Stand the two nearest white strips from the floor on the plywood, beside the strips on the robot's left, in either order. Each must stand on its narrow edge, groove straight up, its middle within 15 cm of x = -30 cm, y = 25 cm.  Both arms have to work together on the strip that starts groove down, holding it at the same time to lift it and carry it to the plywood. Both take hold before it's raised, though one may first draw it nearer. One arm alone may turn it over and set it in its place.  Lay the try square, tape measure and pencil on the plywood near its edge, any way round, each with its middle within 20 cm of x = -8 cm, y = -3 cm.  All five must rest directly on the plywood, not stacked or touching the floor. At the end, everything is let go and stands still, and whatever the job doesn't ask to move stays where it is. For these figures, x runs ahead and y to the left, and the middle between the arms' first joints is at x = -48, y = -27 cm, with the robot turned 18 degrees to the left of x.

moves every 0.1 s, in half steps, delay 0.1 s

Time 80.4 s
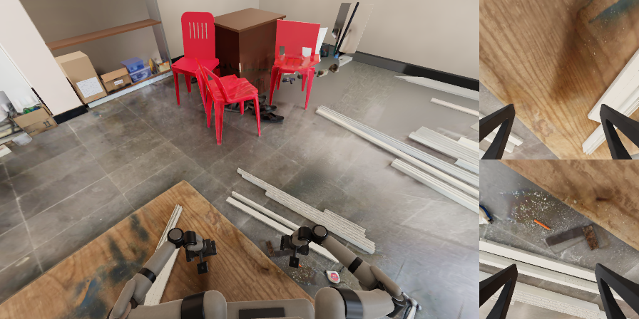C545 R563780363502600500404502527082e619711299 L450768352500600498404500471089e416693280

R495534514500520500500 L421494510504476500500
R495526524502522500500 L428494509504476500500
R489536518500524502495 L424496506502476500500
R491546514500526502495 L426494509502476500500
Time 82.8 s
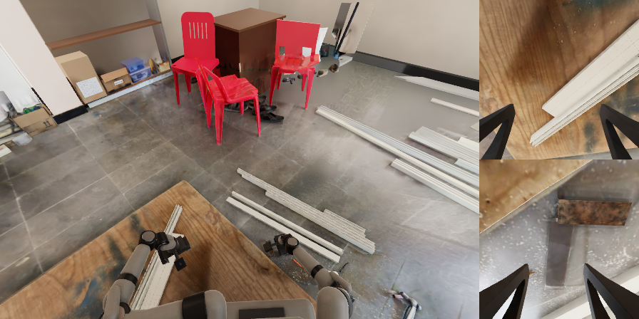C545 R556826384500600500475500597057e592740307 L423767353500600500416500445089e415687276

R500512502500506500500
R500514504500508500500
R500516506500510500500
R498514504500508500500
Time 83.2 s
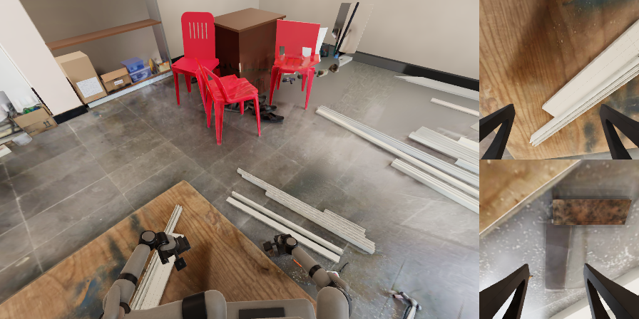C545 R556827384500600500479500598057e590741307 L423767353500600500417500445089e415687276

R496510502
R498506500
R502504500
R504504500
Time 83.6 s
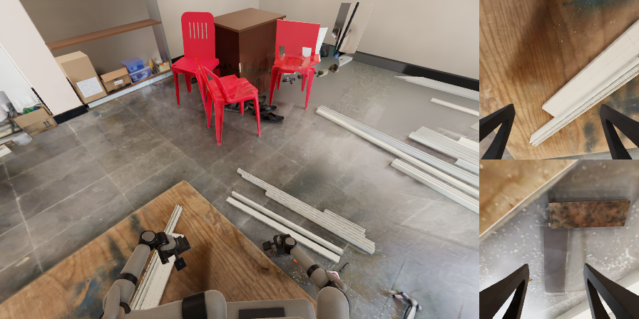C545 R555828385500600500481500598057e588741308 L423767353500600500417500445089e415687276

R504504500
R504504500
R502504498
hold
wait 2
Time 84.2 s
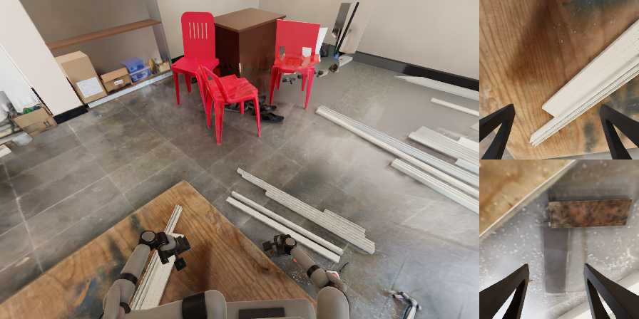C545 R556829385500600500481500598057e588742308 L423767353500600500417500445089e415687276

hold
R500506500
R500510500
R498514498500502502500
R496514498
R496514498
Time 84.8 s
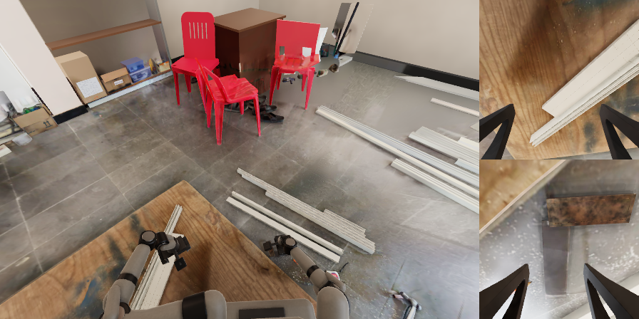C545 R557831385500600500484500599057e587742308 L423767353500600500417500445089e415687276

R494514498
R494514500
R494512500
R496512500
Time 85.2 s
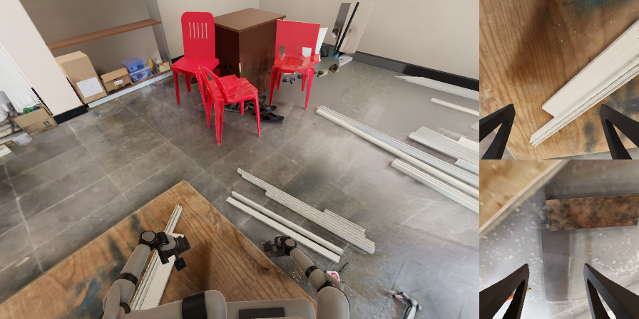C545 R557834385500600500484500599057e585743308 L423767353500600500417500445089e415687276

R496514500
R494514498
R492512498
R492512500
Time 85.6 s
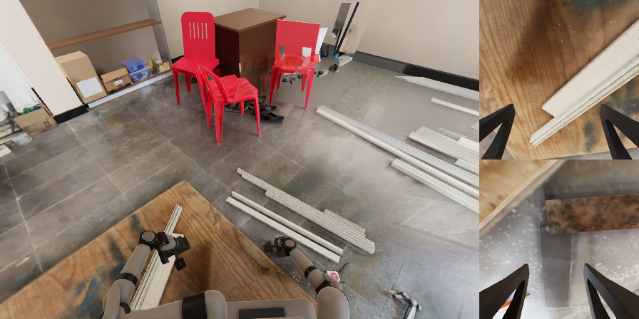C545 R557837384500600500484500599057e584743309 L423767353500600500417500445089e415687276

R494514500502500502500
R496514500
R494510500
R494508500
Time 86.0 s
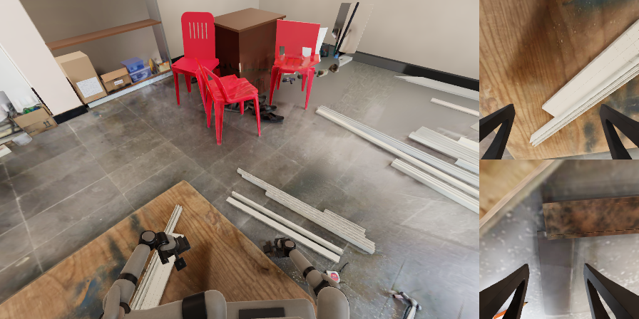C545 R557839384500600501485499599057e582744309 L423767353500600500417500445089e415687276

R494504502
R494506502
R496506502
R494504502
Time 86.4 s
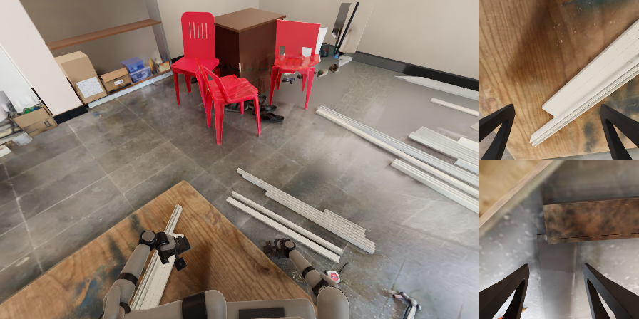C545 R557841384500600501485499599057e581744309 L423767353500600500417500445089e415687276

R500500500500500500500
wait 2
R496500500
R496502500
R496504500
R498502500500498500460
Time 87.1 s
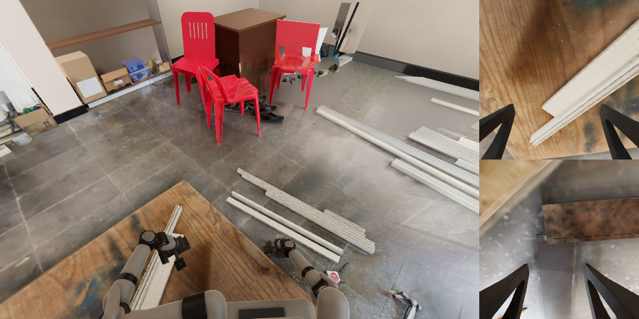C545 R557841384500600500485500599058e581744310 L423767353500600500417500445089e415687276

R498502500500500500460
R498500498500498500460
R498500496500498500465
R498500496500500500465
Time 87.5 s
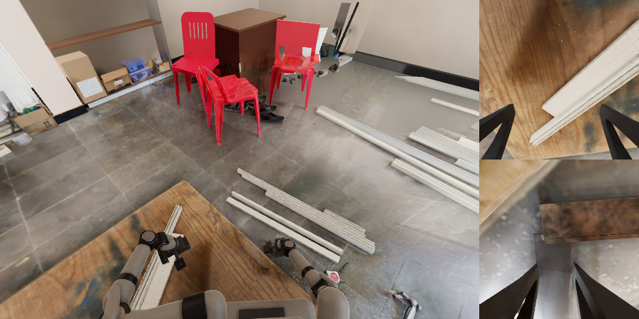C545 R557841385500600501485499599035e580744310 L423767353500600500417500445089e415687276

R498500498498498500465
hold
hold
hold
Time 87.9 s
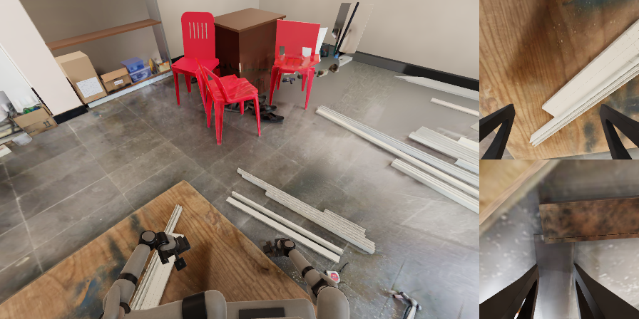C545 R557841385500600501485499599035e581744309 L423767353500600500417500445089e415687276

hold
R498476498
R498454498
R500428502
R506416504
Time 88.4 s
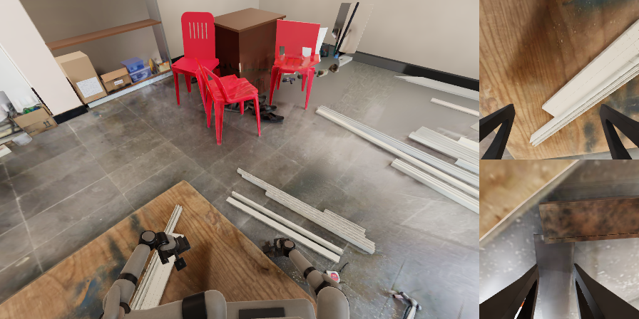C545 R555834383499600500484500599035e585743307 L423767353500600500417500445089e415687276

R480422495502498500490
R453430488502496500490
R433458479500494500490
R429480481502492500490
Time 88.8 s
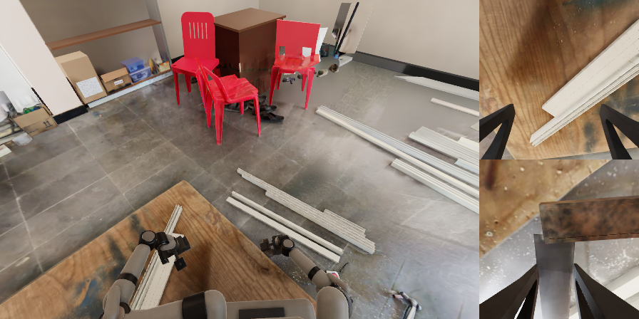C545 R549823380500600500482500598035e591742306 L423767353500600500417500445089e415687276

R435492483502494500490
R427490483502494502490
R421492480500494502490
R421492480500494502490
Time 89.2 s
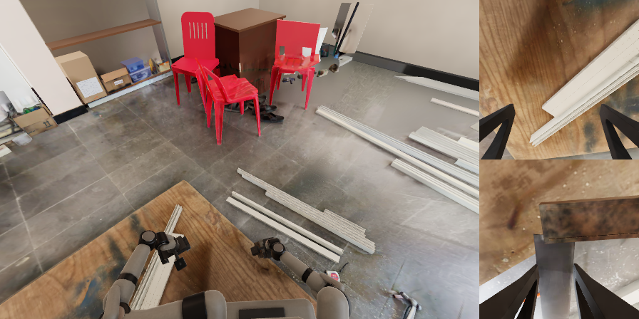C545 R535821375500600500476500597035e586743306 L423767353500600500417500445089e415687276

R423494480500494502490
R427494479500494502490
R427494479500494502490
R425496478502494502490
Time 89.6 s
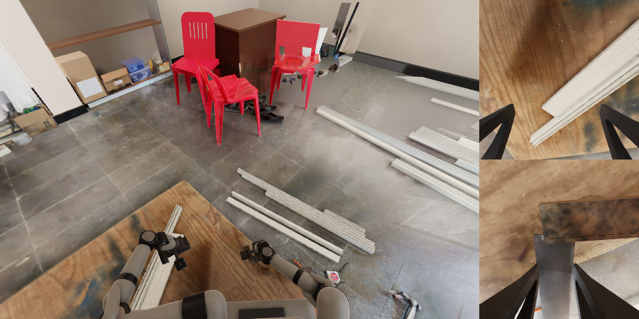C545 R521821371500600500471500596035e579745308 L423767353500600500417500445089e415687276

R423496476500494500490e457498514
R423496474500494500490e455496514
R425492482502492502490
R422484492504494504490
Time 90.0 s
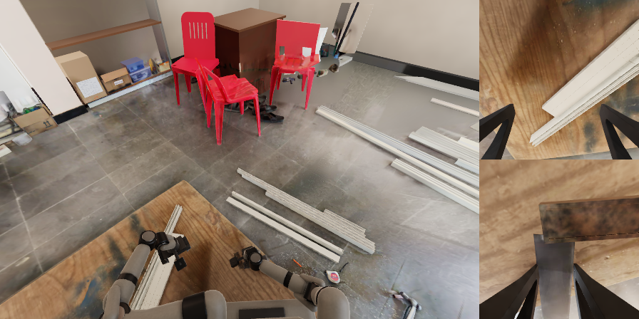C545 R507823364500600498466502594035e570745309 L423767353500600500417500445089e415687276

R422488488504494502490
R421492480502494502490
R421492480502494502490
R421492478500494502490
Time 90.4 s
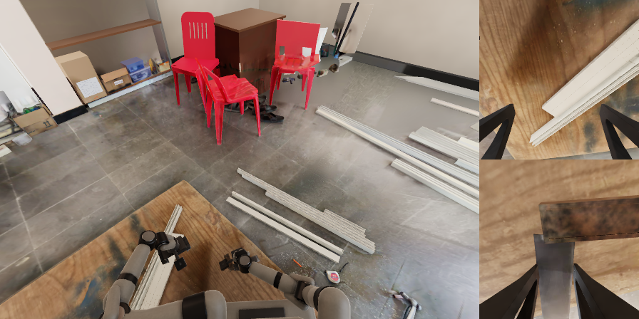C545 R493822360501600500462500592035e561745310 L423767353500600500417500445089e415687276

R421500476500494502490
R423508478502494502490
R431510483502494504490
R451518488
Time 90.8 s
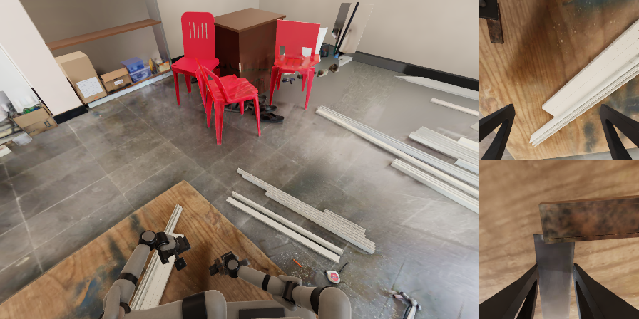C545 R481825355501600499458501591035e550745309 L423767353500600500417500445089e415687276

R466524496
R478526499
R482520501
R480510503
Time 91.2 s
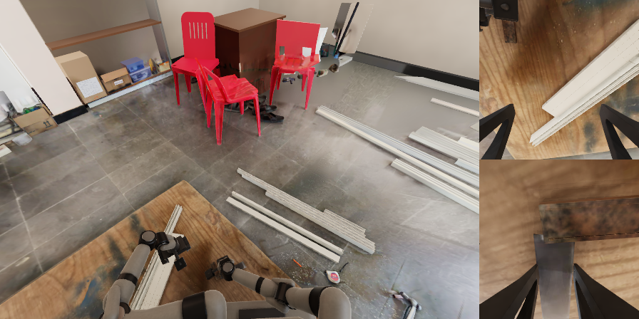C545 R477831354501600499457501590035e543745308 L423767353500600500417500445089e415687276

R482504505
R488504505
R492508506502500502490
R494510506
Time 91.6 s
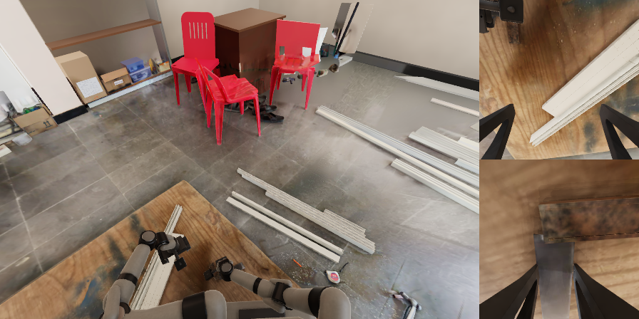C545 R476833354501600500457500590035e540744307 L423767353500600500417500445089e415687276

R492508506
R490504506
R490500504500500504519
R494498502500500502519
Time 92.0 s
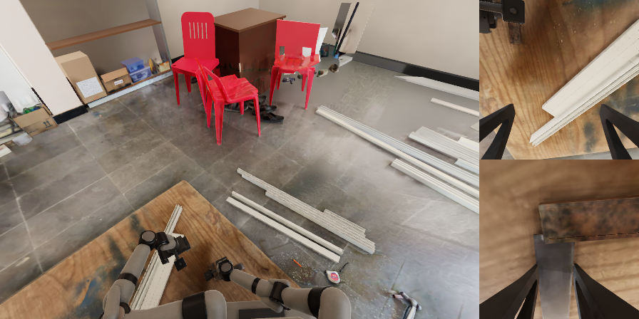C545 R475835354501600500456500590035e539743308 L423767353500600500417500445089e415687276

R496498502500500502518
R496498502
R496498502
R498498504
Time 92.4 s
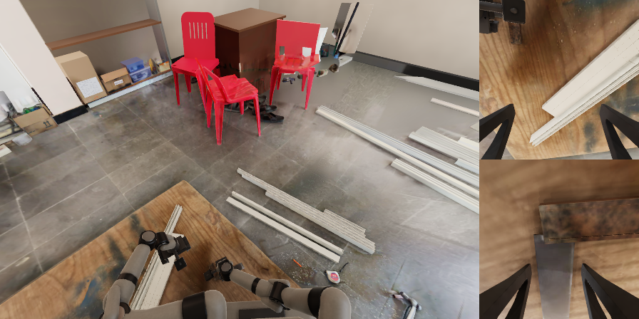C545 R475835354500600500456500590052e539743308 L423767353500600500417500445089e415687276

R498498504
R496498502
hold
hold
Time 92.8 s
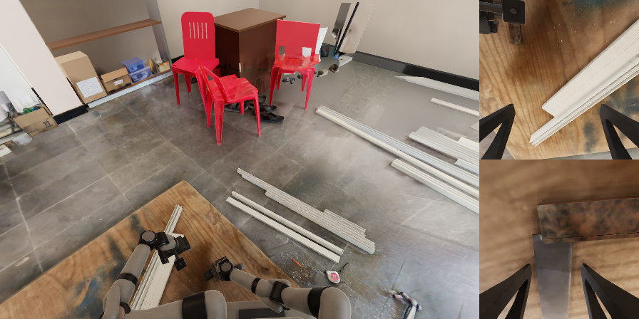C545 R475835355500600500456500590053e539743308 L423767353500600500417500445089e415687276

hold
hold
R502476500
R502452500
R514428497500502498500
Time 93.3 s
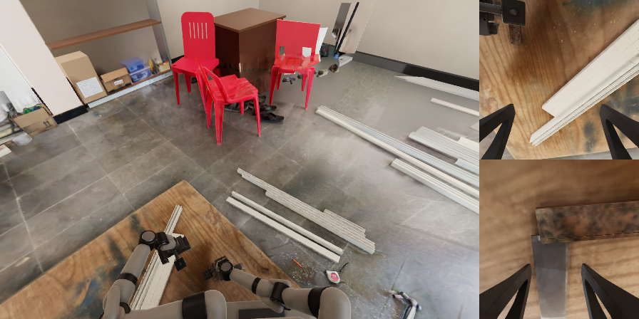C545 R473830354497600500456499590053e542744308 L423767353500600500417500445089e415687276

R534416504
R560440501498504496500
R578466500498506496500
R584486496498508494500
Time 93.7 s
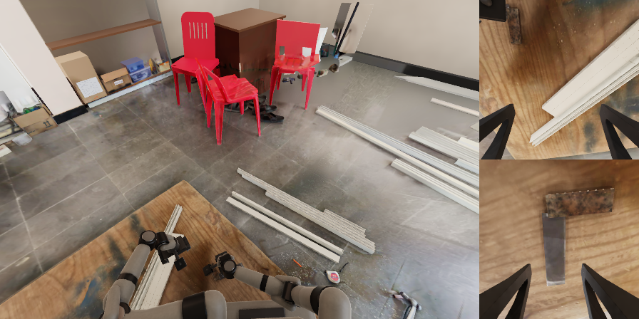C545 R480815355496600502459497591053e554745309 L423767353500600500417500445089e415687276

R584498492498508494506
R580502494498508496506e570488507
R586506492498508496500e572484505
R560506499
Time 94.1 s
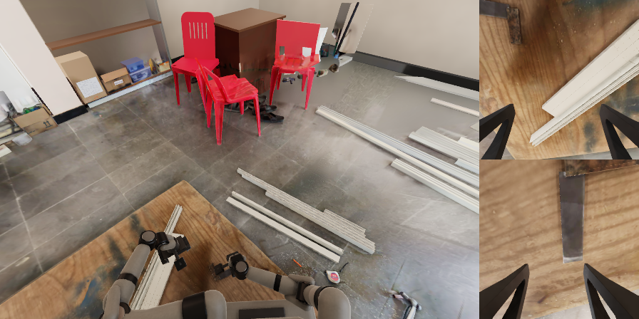C545 R495815353498600500464500593057e567745309 L423767353500600500417500445089e415687276

R558502501500504496500
R562500497498506498500
R582502500500508498500
R562506501500508496500
